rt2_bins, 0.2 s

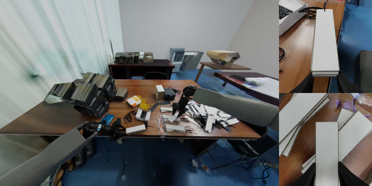R 552 -229 32, -28 33 -90, 83 56 -5, 34. L 430 153 15, 19 -82 -54, -98 -22 -1, 35. Base. Camera 154 60 534, 82 -1 -58, -1 -100 0

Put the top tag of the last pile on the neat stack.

0 128 127 131 126 129 129 179 128 128 128 128 128 128 178 128 128 128
